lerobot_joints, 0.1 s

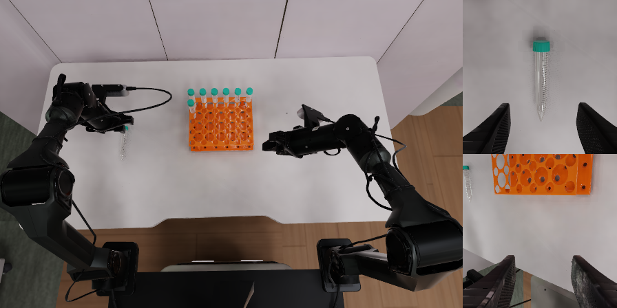R joints 7 86 -54 46 55 -13, 285 -131 182, 11 63 -77, -1 -77 -64, 45. L joints 5 110 -78 -1 59 7, 381 333 103, 4 -1 -100, -2 -100 1, 53. Camera 34 -9 921, 30 -1 -95, -2 -100 1
{"right_j1.pos": 6.6, "right_j2.pos": 86.2, "right_j3.pos": -53.6, "right_j4.pos": 46.3, "right_j5.pos": 55.5, "right_j6.pos": -13.0, "right_grip.pos": 45, "left_j1.pos": 5.0, "left_j2.pos": 110.4, "left_j3.pos": -78.2, "left_j4.pos": -0.7, "left_j5.pos": 58.8, "left_j6.pos": 6.8, "left_grip.pos": 53}

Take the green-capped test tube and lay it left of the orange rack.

{"right_j1.pos": 6.6, "right_j2.pos": 86.2, "right_j3.pos": -53.6, "right_j4.pos": 46.3, "right_j5.pos": 55.5, "right_j6.pos": -13.0, "right_grip.pos": 47, "left_j1.pos": 5.0, "left_j2.pos": 109.9, "left_j3.pos": -78.6, "left_j4.pos": -0.6, "left_j5.pos": 59.2, "left_j6.pos": 6.9, "left_grip.pos": 54}
